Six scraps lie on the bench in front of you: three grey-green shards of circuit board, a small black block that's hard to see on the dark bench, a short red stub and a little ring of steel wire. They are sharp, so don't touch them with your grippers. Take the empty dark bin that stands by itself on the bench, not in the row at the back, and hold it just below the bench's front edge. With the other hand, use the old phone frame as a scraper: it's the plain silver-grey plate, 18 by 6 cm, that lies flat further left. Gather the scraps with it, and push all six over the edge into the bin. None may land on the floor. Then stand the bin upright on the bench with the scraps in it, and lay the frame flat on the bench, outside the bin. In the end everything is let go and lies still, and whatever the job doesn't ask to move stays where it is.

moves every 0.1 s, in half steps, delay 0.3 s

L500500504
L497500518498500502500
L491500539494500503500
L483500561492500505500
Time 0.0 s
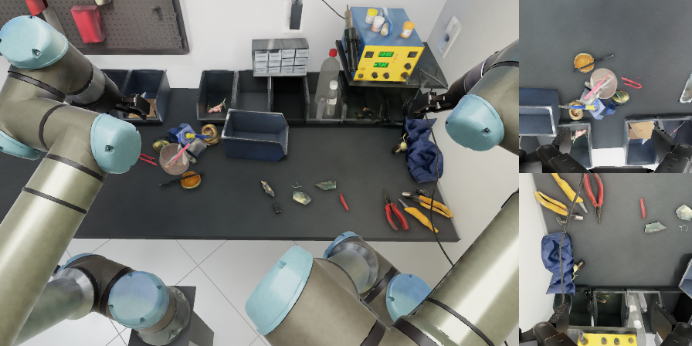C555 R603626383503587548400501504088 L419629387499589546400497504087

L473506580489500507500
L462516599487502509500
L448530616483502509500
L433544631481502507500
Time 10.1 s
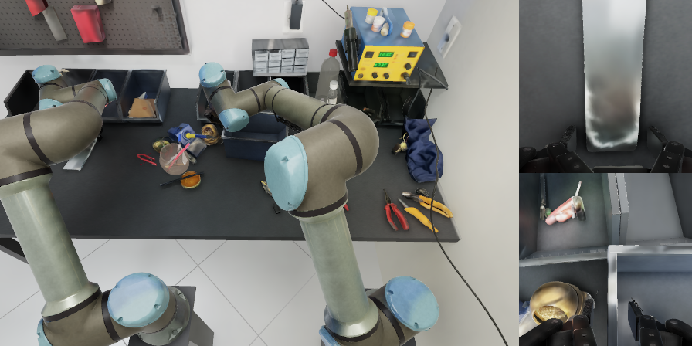C555 R469707452503595531599500488040 L327731456500600500401500516077

hold
R500500500500500500460 L500502500500500500460
R500500500500500500460 L500500500500500500460
R500500500500500500462 L500500500500500500460
R500500500500500500479 L500500500500500500460
R500500500500500500490 L500500500500500500460
R500500500500500498490 L500500500500500500460
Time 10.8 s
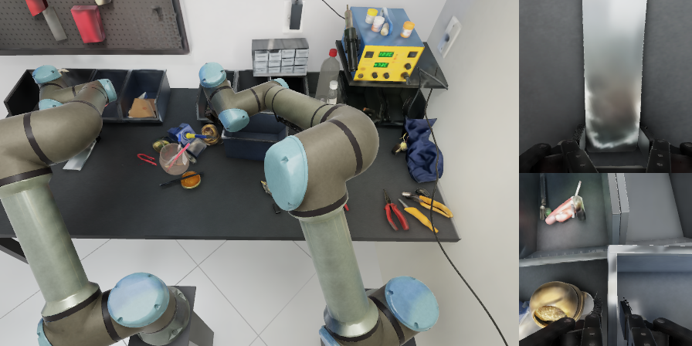C555 R469707452503595531599500488010 L327731456500600500401500516055

R500500500500500498490 L500500500500500500460
hold
hold
hold
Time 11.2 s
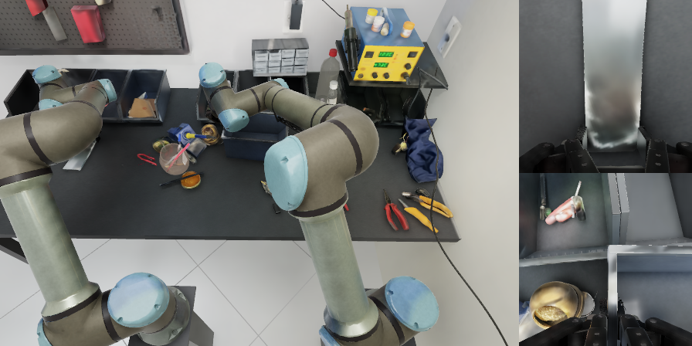C555 R469707452504595531599500488010 L327731456500600500401500516055

hold
R502490498 L500488500
R502482496 L500476500
R504472496 L500466500
R504466498 L500458504
R502466498 L500458504
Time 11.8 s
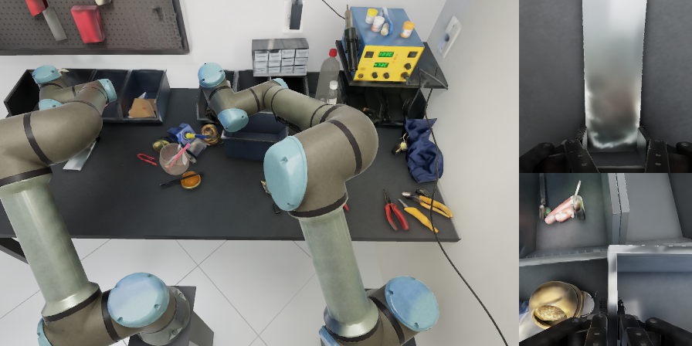C555 R469707452504595530599499488010 L327730455500600499401500516055

R502466498 L500458504
R502472500 L500464504
R504476498 L502464500
R506480497 L502464496
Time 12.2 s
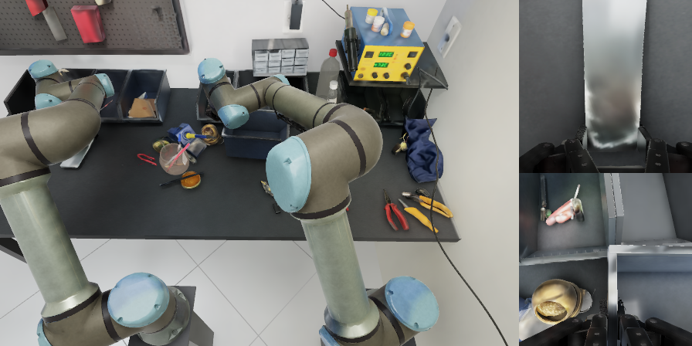C555 R469702451504595530599499488010 L327724456500600500401500516055

R510478495 L505460492
R510482495 L507462491
R510482495 L507462493
R510482495 L507462493
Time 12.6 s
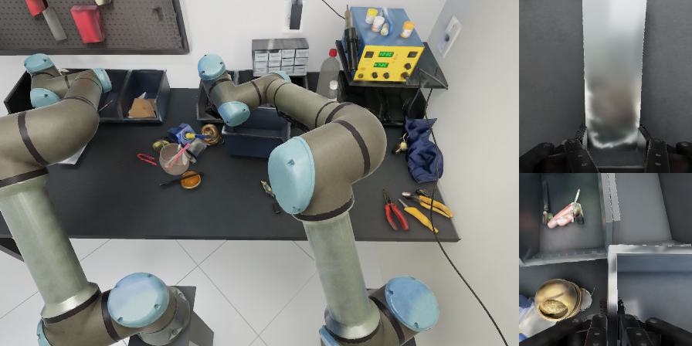C555 R470699450504595530599499488010 L327719455500600500401500516055

R510482495 L507462493
R510482495 L507462493
R506486497 L506472497
R508488497 L506476495
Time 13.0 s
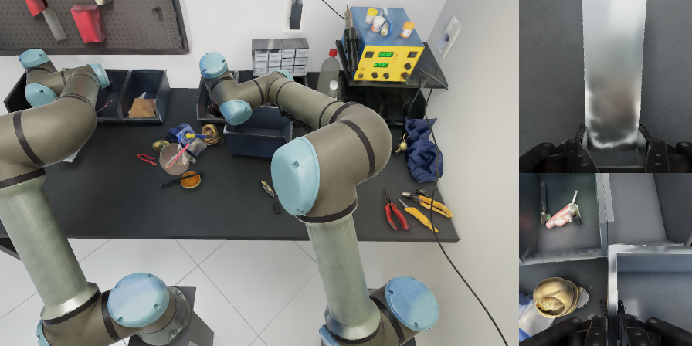C555 R472697449504595530599499488010 L328714453500600500401500516055

R510492495 L509476493
R513490493 L509474491
R510490495 L509476493
R508490497 L509478493
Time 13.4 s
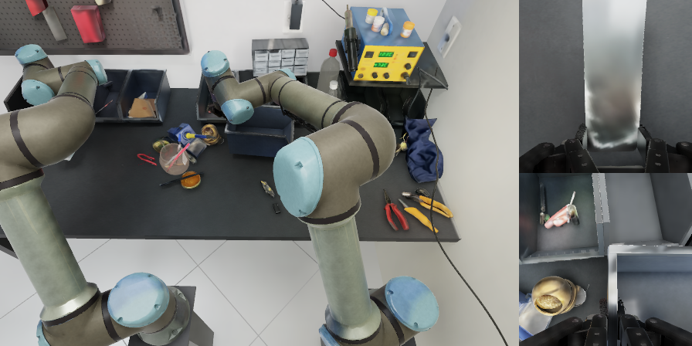C555 R473696448504595530599499488010 L329710452500600500401500516055

R508492497 L509478493
R508492497 L508480495
R508492497 L506482497
R506492498 L506484497
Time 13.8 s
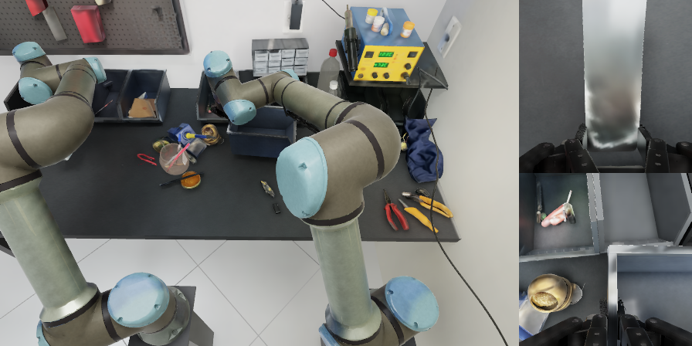C555 R475695447504595530599499488010 L330706450500600500401500516055

R504492498 L506484497
R504492498 L506484497
R506492498 L506486497
R506492498 L504486496
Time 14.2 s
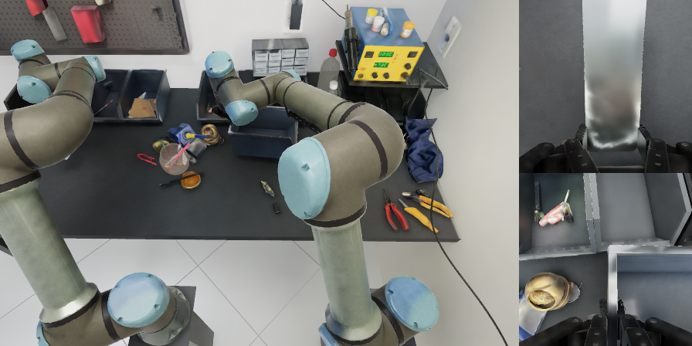C555 R476695446504595530599499488010 L331704449500600500401500516055

R504492498 L504488498
R502492498 L504488498
R502492500 L504488500
R504494500 L504488498
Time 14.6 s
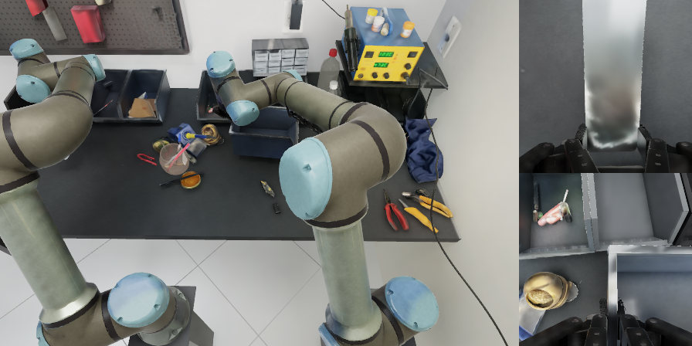C555 R477694446504595530599499488010 L331703448500600500401500516055

R504494500 L504488500
R504494498 L504488500
R502494498 L504490498
R502496498 L504488498
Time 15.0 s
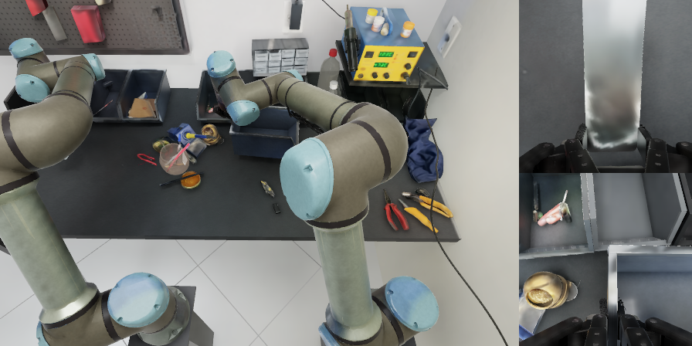C555 R478694446504595530599499488010 L332702448500600500401500516055

R502496500 L504488498
R504496500 L504488500
R504494498 L504488500
R504496498 L504490498
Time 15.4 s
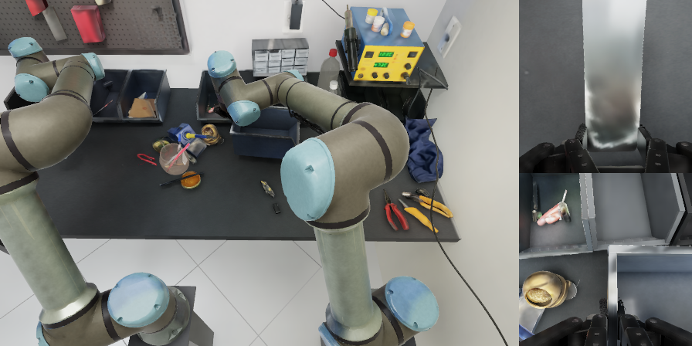C555 R478694445504595530599499488010 L332701447500600500401500516055

R502496500 L504490500
L502492500
R500496500 L502492502
R500496500 L502492502
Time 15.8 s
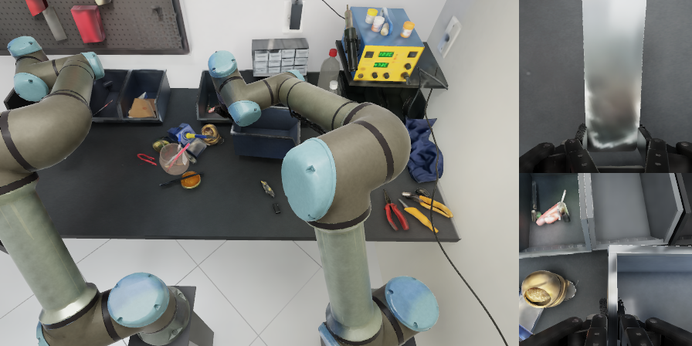C555 R478694445504595530599499488010 L332701447500600500401500516055

L502492502
L502494502
hold
hold
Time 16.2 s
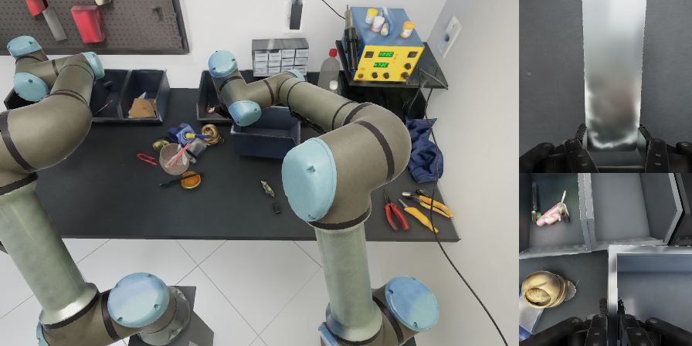C555 R478693445504595531599500488010 L333700447500600500401500516055

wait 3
R502500498500502502490
R506498497498506502490
R513494491498512504490
R521490484498516504490
R530486478498522506490
